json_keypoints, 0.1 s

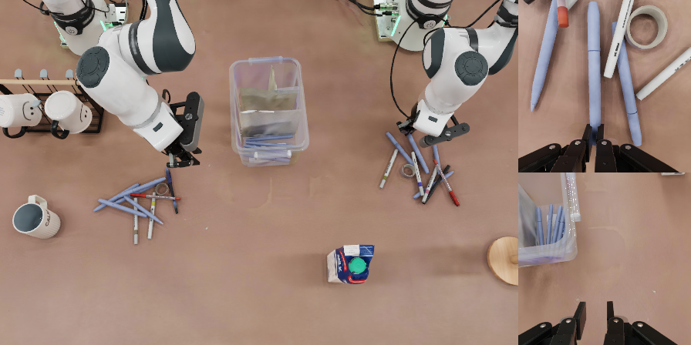R 494 -131 190, 7 33 -94, 100 -8 5, 26. L 353 459 28, -8 -2 -100, 33 -94 -1, 8. Camera 860 38 1059, -35 -1 -94, 1 100 -2
{"right": {"points": [485.0, -169.6, 302.7, 470.5, -128.5, 188.6, 516.6, -132.5, 190.7]}, "left": {"points": [362.0, 461.7, 147.7, 357.2, 445.8, 28.0, 347.8, 472.6, 28.2]}}

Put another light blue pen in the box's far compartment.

{"right": {"points": [495.1, -249.5, 304.2, 476.3, -220.1, 187.1, 521.8, -228.3, 186.9]}, "left": {"points": [367.0, 456.8, 237.2, 348.1, 441.2, 119.3, 342.8, 460.5, 119.3]}}
